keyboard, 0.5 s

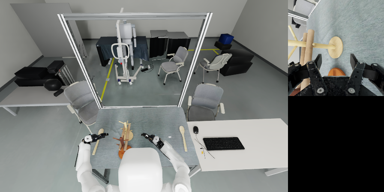R -4 1110 539, -62 60 51, 65 75 -9, 63. L -396 1130 556, 61 62 50, -71 70 0, 63. Camera 1278, 0 71 71, 100 0 0

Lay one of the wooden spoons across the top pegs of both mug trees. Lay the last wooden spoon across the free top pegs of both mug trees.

R> d132 f28 w8 i2 l16 L> a45 f29 s8 i4 j18
